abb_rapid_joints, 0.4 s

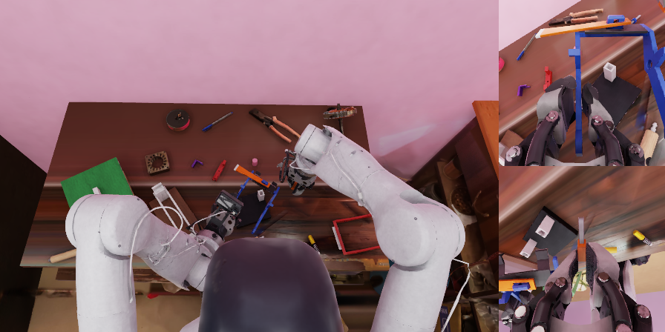R joints 49 -82 -66 -78 105 42 41, 485 -140 156, 2 11 -99, -50 -86 -11, 8. L joints -40 -87 65 -127 -69 36 66, 440 39 157, 86 -40 -32, -49 -84 -24, 6. Camera 78 14 1111, 45 -2 -90, -1 -100 1
T_ROB_R: MoveAbsJ [48.5,-82.0,-66.3,-78.4,105.1,41.5,40.6], vmax, fine, tool0;
T_ROB_R: g_MoveTo 8.1;
T_ROB_L: MoveAbsJ [-39.6,-86.6,65.0,-127.1,-68.8,35.9,65.8], vmax, fine, tool0;
T_ROB_L: g_MoveTo 6.2;

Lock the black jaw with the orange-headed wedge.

T_ROB_R: MoveAbsJ [50.8,-84.1,-66.1,-75.6,107.1,39.3,47.9], vmax, fine, tool0;
T_ROB_R: g_MoveTo 0.0;
T_ROB_L: MoveAbsJ [-39.5,-86.6,65.0,-127.1,-68.8,35.9,65.8], vmax, fine, tool0;
T_ROB_L: g_MoveTo 0.0;
